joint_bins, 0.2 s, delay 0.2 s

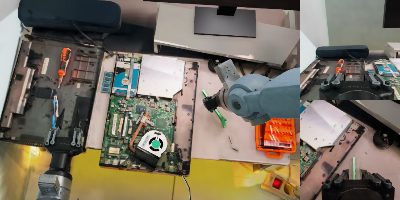R joints 32 54 -117 94 117 -8 20, 470 -198 19, 30 15 -94, 44 -90 0, 27. L joints 87 -70 -14 -100 -11 -11 -15, 422 187 93, 97 -9 -24, -10 -99 -3, 35. Camera 114 -13 1063, 33 -1 -94, -4 -100 0

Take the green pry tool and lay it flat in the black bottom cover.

128 128 128 128 129 128 129 0 128 128 128 128 128 128 128 89
